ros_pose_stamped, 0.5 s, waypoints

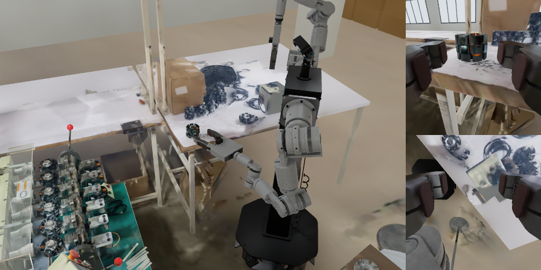R 185 -511 477, 2 -1 -100, -1 -100 1, 101. L 543 -93 135, 84 -55 -4, -55 -84 -3, 102. Base. Head 20 36. Camera 68 1682 1394, 21 -80 -56, -97 -26 0
right_pose: {position: {x: 0.1851, y: -0.5114, z: 0.4770}, orientation: {x: 1.000, y: -0.003, z: 0.011, w: 0.003}}
right_gripper: {position: 0.1010}
left_pose: {position: {x: 0.5435, y: -0.0931, z: 0.1346}, orientation: {x: 0.687, y: -0.216, z: 0.668, w: 0.188}}
left_gripper: {position: 0.1016}
base: {forward: 0.0000, left: 0.0000, turn_left: 0.000}
head: {pan: 0.350, tilt: 0.620}

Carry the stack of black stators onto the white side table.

right_pose: {position: {x: 0.1849, y: -0.5114, z: 0.4771}, orientation: {x: 1.000, y: -0.003, z: 0.011, w: 0.003}}
left_pose: {position: {x: 0.5447, y: -0.0922, z: 0.1364}, orientation: {x: 0.690, y: -0.212, z: 0.666, w: 0.187}}
left_gripper: {position: 0.1014}
head: {pan: 0.348, tilt: 0.620}
